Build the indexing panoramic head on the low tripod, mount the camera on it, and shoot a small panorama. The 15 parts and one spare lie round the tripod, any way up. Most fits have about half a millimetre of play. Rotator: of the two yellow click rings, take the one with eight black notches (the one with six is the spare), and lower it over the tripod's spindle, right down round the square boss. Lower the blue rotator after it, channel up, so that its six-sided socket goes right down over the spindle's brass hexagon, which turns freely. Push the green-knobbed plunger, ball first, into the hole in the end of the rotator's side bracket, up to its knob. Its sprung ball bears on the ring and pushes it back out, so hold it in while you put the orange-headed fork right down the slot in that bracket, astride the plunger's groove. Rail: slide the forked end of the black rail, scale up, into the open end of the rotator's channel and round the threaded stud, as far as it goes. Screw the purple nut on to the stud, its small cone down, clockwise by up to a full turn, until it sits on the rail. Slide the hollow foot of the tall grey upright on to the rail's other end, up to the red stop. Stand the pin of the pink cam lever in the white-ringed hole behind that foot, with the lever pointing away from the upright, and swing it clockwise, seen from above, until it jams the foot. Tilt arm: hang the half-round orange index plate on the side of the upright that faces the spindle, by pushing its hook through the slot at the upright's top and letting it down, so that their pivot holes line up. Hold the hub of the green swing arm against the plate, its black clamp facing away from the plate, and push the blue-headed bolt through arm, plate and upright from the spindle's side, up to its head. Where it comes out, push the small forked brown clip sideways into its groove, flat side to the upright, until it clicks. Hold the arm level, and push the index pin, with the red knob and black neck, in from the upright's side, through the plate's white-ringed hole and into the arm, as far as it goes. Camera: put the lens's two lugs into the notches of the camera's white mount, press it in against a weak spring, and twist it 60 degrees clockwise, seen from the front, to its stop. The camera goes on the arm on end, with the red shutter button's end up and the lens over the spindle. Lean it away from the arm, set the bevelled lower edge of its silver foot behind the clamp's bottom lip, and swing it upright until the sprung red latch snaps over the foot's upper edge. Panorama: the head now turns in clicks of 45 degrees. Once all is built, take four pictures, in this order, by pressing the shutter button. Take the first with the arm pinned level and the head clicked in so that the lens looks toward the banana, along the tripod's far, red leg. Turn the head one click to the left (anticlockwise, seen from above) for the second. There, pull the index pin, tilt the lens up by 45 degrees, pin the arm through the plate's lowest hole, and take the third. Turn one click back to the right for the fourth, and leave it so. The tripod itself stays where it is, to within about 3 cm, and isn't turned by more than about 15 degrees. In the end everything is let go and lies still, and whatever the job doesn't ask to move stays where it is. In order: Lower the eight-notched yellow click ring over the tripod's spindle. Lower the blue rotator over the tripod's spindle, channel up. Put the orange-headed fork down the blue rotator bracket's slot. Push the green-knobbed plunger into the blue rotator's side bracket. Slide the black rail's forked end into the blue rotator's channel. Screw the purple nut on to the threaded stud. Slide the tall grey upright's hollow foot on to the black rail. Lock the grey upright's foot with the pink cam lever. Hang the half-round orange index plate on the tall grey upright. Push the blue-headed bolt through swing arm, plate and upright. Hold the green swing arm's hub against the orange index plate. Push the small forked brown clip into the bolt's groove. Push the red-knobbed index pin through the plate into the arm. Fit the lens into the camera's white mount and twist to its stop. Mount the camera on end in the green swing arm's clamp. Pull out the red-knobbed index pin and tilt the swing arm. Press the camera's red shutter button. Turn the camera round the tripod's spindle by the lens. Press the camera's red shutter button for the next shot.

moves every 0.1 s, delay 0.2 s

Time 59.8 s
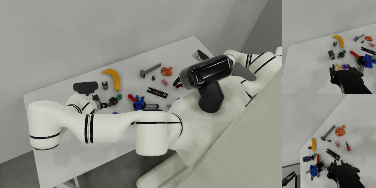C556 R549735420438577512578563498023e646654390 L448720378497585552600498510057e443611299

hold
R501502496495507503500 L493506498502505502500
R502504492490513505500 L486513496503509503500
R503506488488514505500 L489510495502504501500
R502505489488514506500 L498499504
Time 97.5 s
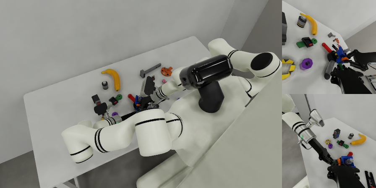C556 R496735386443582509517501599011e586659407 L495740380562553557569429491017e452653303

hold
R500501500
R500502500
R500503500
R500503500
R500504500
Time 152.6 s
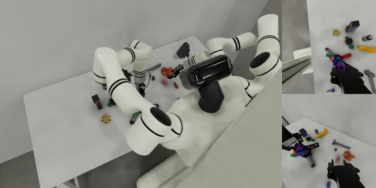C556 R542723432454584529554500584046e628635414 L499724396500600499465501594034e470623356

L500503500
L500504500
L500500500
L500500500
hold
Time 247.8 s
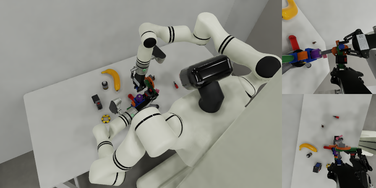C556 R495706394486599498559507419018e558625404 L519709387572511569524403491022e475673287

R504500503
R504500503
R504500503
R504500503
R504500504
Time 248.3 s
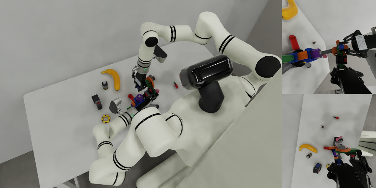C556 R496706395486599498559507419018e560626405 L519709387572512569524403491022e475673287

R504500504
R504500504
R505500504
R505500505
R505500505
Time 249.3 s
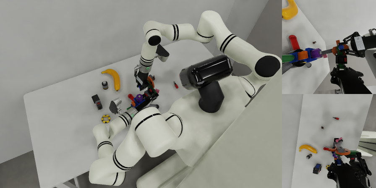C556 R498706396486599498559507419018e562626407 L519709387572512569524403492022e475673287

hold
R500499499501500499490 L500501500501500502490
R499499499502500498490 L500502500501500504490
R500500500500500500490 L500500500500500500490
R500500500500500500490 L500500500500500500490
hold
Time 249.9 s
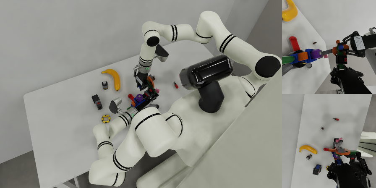C556 R498706396487599499559507419018e561626406 L519709387571513569526404491022e475672286

hold
hold
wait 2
R499499499 L500501500
R499498499500499499490 L501502500500499502490
R499498499
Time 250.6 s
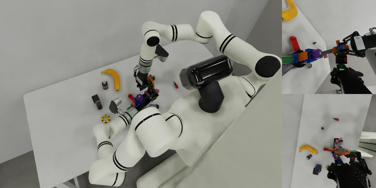C556 R498706396487599499559507419018e561625406 L519709387571513569526404491022e475672286

R499498499
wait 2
R500500500
hold
R501500501
R501500501
R502500502
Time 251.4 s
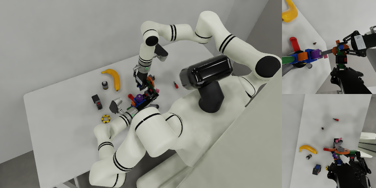C556 R498705396488599499559506420018e560625405 L520709387570514570528404491022e475672286

R500500500 L500500500
hold
hold
hold
hold
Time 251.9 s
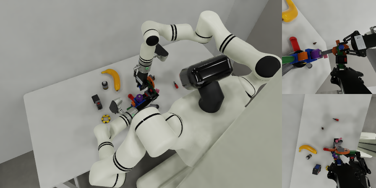C556 R499705396488599499560506420018e560625405 L520709387570514570528404491022e475672286

R500500500501501499490
R499500500502501497490 L500501501
R499500500503501496490
R499500500503501496490
hold
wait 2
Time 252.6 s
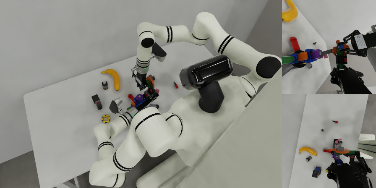C556 R498705396493600502558506419018e556624402 L520709387570514570528404491022e475672286

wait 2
R501500501
hold
R502501502
R502501502
R503500502
R504500504
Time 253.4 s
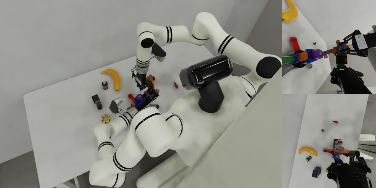C556 R498705396493600503558506419018e556624402 L520710387570514570528404491022e475672286

R506501505
R507501506
R507501506
R500500500500500500490
R500500500 L500500500
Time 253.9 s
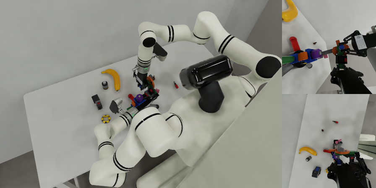C556 R499705396492600502559506419018e558624403 L520710387571514569528404491022e475672286

hold
hold
R502500502
R503500503500501499490
R505501504
R506501505
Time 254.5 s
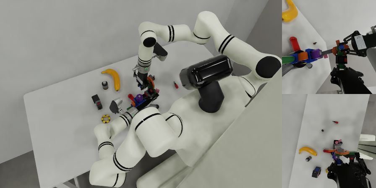C556 R500705397492600502559506419018e558624403 L520710387570514570528404491022e475672286

R507501506
R507501506
R507500506
R508500506
R507501506
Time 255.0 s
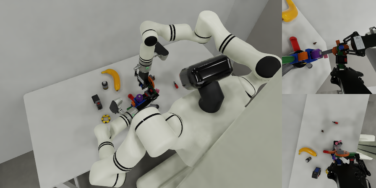C556 R501705398492600502559506419018e559624405 L520710387570514570528404491022e475672286

R500500500500500500490
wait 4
R501501501
L500499500
R501502501
R502502501
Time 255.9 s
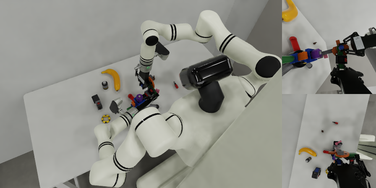C556 R501705398492600502559506419018e560624405 L520710387570514570528404491022e475672286

R503502502
R504502502
R503502502
R503502502
R502502502
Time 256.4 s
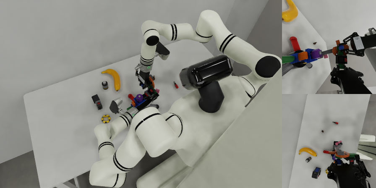C556 R502705398492600501559506420018e561624406 L520710387570514570528404491022e475672286

R502502502
R502502501
R502502501
R502502501
R502501501
R503501502
R503501502
R503501502
R503501502
R503501502
R503501502
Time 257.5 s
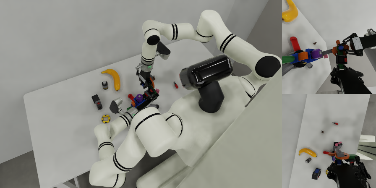C556 R503706399492600502559506420018e562625406 L520710387570514570528404491022e475672286

R503501502499500501490
R503501502
R503501502
R500500500
hold
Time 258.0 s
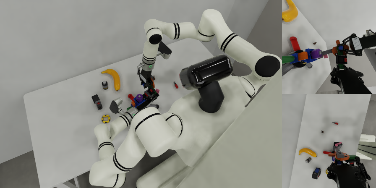C556 R504706399490600500559506420018e563625408 L520709387570514570528404491022e475672286

R500499500
hold
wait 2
R500499500500500500514
R500500499500500501510
R500500499500500501507
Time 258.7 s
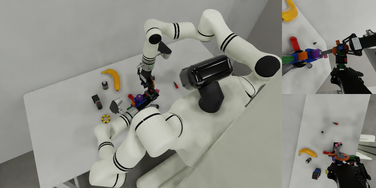C556 R504706399491600501559506419018e563625408 L520709387570514570528404491022e475672286

hold
hold
hold
R500491500
R501483500
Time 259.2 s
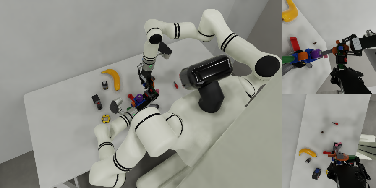C556 R504706399491600501559506419027e564624408 L520709387570514570528404491022e475672286

R504473505502502501500
R506468511504505502500
R505473511504505502500
R507475515506507503500
R509474520508510504500
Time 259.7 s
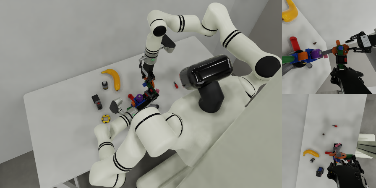C556 R506695402489599504554509417027e566619410 L520709387570514570528404491022e475672286

R507479518507507503500
R507478518507507504500
R508474521507510506500
R505483515505506504500
R503495506498524505500 L500498500498500499490
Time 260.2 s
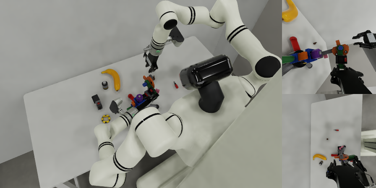C556 R509683411484597517539522411027e571612412 L520709387570514570528404491022e475672285

R501500500492545509500 L500497500496500497490
R500500500491549511500 L501496499495500497490
R500500500491550511500 L501495499495500496490
R501501500491549510500 L501495499495500496490
R501501499491549510500 L501494499494500495490
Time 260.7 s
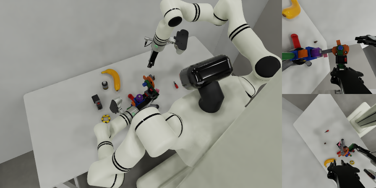C556 R510680413483596521470515406027e574611413 L520708387571515569524403497022e474671285

R500500500491550511500 L500494499494500496490
R500500500492550511500 L500494500494500496490
R501501499492549510500 L500495500495500497490
R500501499491549510500 L501496500496500497490
R500500499491550511500 L500497500498500498490
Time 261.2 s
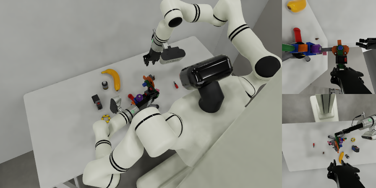C556 R510681414483596521404489474027e574611413 L520705387572517568515402508022e471669284

R500500500491549511500e501497500
R501500500491549511500e501497500
R499498500492550511500
R499499499492549511500
R500500499491549511500
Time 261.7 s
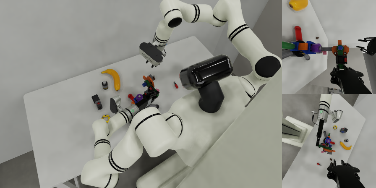C556 R511681414483596521431473567027e574612413 L520705387572517567513402511022e470668284

R505502509496533508500
R509504520501518505500
R512505525503516506500
R512505527503517507500
R513505527502517508500
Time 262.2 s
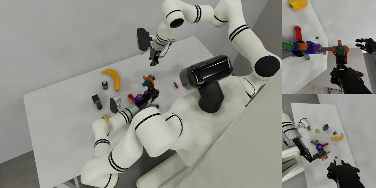C556 R513681418482595525491473596027e576613414 L520705387572517567513401511022e470668284

R513505527502517508500
R512509526502517508500
R511513523502517508500
R509524516502515508500
R506532511501514508500
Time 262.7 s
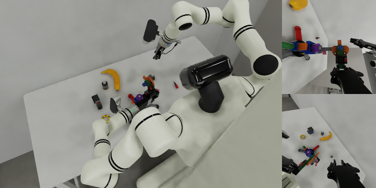C556 R518685432478591536527470592027e586618418 L520704387572517567513401511022e470668284

R503526504500509505500
R502526502500508505500
R500531502501509507500
R502535501500509506500
R501534500500509507500
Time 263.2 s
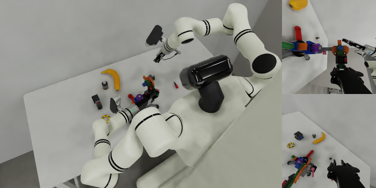C556 R521698438475586544551473582027e590628419 L520704387572517567513401511022e470668284

R501536501500510508500
R501534499500509507500
R501534500499510507500e504525493
R501536501499510508500e505526491
R502533502500509507500
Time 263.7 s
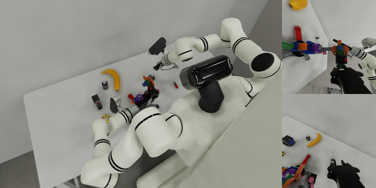C556 R522715440473582550568480570027e593643417 L520704387572517567513401511022e470668284

R502534501500509508500
R501536501500510509500
R502536500499510508500
R501532500499508507500
R500528500499506506500
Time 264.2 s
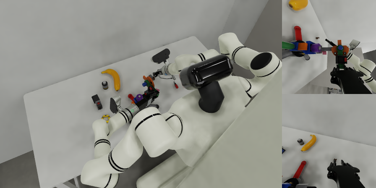C556 R522732442471577556583491556027e595656411 L520704387572517567513401511022e470668284

R500524500499505504500
R500519500500504504500
R500515499500503503500
R500513499
R498509501
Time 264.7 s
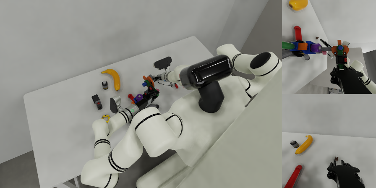C556 R523744443470574559588499547027e596665405 L520704387572517567513401511022e470668284

R498508501
R498507501500501501500
R498507500
R499508500
R499506500
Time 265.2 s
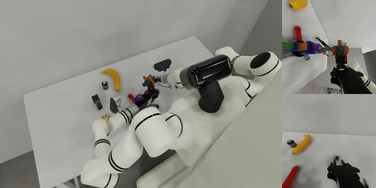C556 R522749444470574560589500546027e595667403 L520704387572517567513401511022e470668284

R499503500
hold
hold
hold
R499502501
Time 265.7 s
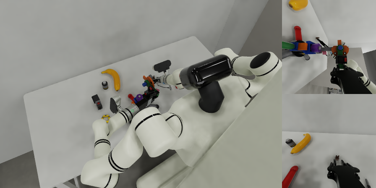C556 R522751445470574560589500545027e595668402 L520704387572517567513401511022e470668284

R498504503
R498505504
R497504504
R497504504
R497504503500499501500
R497504503
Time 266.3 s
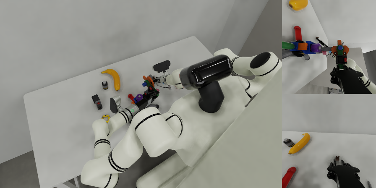C556 R522753446470574560589500545027e594668402 L520704387572517567513401511022e470668284

R498505504
R498505504
R497503502
R497502501
R498502501
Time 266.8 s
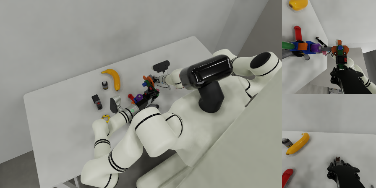C556 R521755448469574560589500546027e593669401 L520704387572517567513401511022e470668284

R498501502e496496503
R498501502e496496503
R498500503
R499501502
R499502500
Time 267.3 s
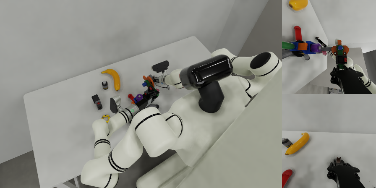C556 R520756449469574559589500546027e591668401 L520704387572517567513401511022e470668284

R499502499
R499502499
R500500500
hold
hold
